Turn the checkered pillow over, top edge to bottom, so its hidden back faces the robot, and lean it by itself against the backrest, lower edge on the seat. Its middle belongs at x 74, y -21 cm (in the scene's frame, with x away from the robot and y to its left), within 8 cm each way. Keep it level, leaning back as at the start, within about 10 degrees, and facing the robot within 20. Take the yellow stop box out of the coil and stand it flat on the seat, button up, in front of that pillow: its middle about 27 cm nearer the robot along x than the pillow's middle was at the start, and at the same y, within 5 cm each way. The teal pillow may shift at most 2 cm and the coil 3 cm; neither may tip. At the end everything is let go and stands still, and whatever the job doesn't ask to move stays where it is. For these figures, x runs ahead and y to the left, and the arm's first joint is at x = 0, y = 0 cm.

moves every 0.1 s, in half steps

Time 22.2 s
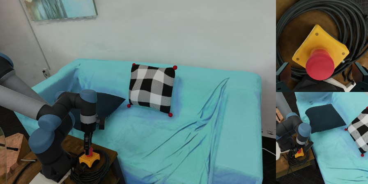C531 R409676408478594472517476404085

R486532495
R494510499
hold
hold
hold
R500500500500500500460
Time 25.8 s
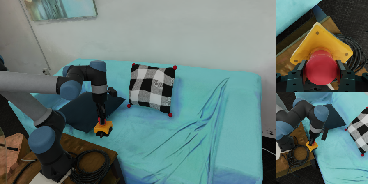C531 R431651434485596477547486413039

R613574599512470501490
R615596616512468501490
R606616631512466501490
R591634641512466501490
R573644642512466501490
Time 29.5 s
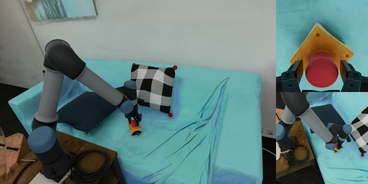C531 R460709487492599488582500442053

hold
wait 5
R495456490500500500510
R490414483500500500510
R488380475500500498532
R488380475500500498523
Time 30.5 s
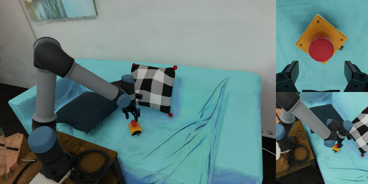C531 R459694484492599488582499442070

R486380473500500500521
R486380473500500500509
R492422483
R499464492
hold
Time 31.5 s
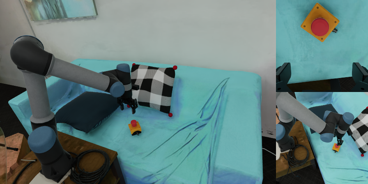C531 R457676480492599488582499442085

hold
hold
hold
hold
hold
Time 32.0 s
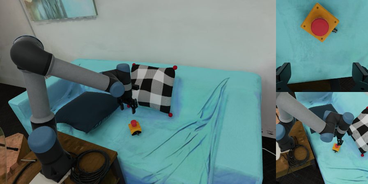C531 R457676480492599488582499442085

done
